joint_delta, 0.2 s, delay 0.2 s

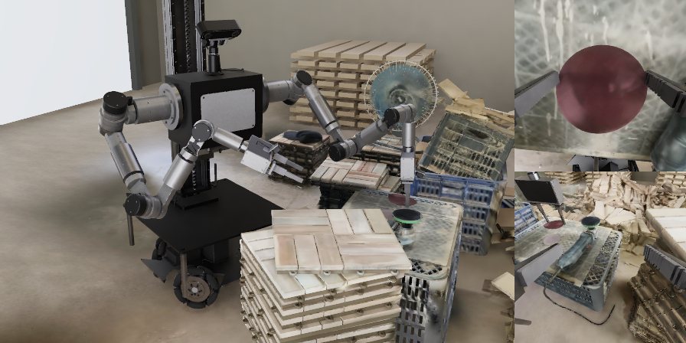R joints 146 -88 -119 -108 39 85 8, 520 18 631, 59 68 -43, 76 -66 0, 91. L joints -134 -85 95 -84 -5 124 -40, 587 467 459, 7 5 -100, 59 -81 0, 90. Torso joints 155. Base. Camera 1594 -917 1153, -76 55 -34, 59 81 0

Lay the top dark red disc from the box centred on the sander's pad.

R500500500500500500500501 L436489539542464506562489 B500500500
